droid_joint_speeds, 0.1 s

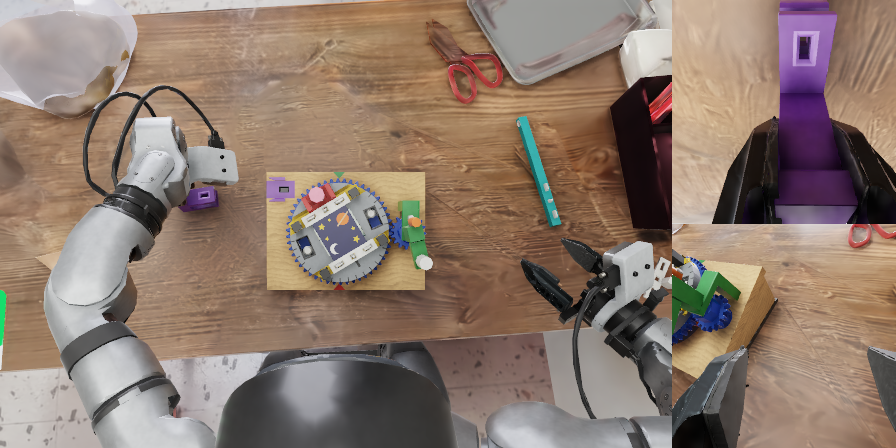R joints -35 -105 110 -14 102 -56 35, 199 -268 142, 76 46 -45, 39 -89 -25, 65. L joints -81 49 -87 35 -1 31 -70, 337 238 56, -3 19 -98, -99 -13 0, 26. Camera 106 9 737, 24 -1 -97, -5 -100 0

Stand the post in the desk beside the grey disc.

[0.00, 0.00, 0.00, 0.00, 0.00, 0.00, 0.00, 0.17, -0.17, 0.51, 0.05, -1.65, 0.05, 0.97, 0.28, 1.00]
